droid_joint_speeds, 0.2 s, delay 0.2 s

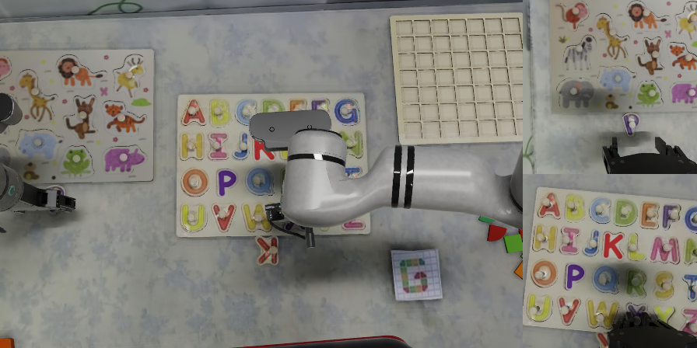R joints 67 105 -145 -80 -115 -78 258, 264 -50 18, 0 0 -100, 0 -100 0, 21. L joints -29 -80 111 85 118 89 -205, 305 320 51, 0 0 -100, -6 -100 0, 64. Camera 158 11 867, 20 -2 -98, -8 -100 0

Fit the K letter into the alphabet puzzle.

[0.27, 0.04, 0.07, -0.08, 0.20, -0.33, 0.05, 0.55, 0.00, 0.00, 0.00, 0.00, 0.00, 0.00, 0.00, 0.00]
